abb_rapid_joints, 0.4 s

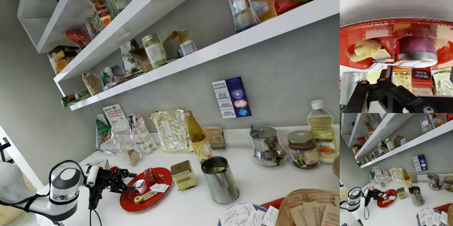R joints 88 75 -55 -134 11 184 92, 572 82 51, 62 -53 -59, 67 74 4, 81. Camera 283 -613 477, 67 70 -25, 60 -71 -37
MoveAbsJ [87.7,74.6,-55.5,-134.2,10.6,184.2,92.0], vmax, fine, tool0;
g_MoveTo 80.8;

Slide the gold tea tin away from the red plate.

MoveAbsJ [86.6,52.6,-62.0,-143.4,5.1,183.1,80.3], vmax, fine, tool0;
g_MoveTo 86.0;
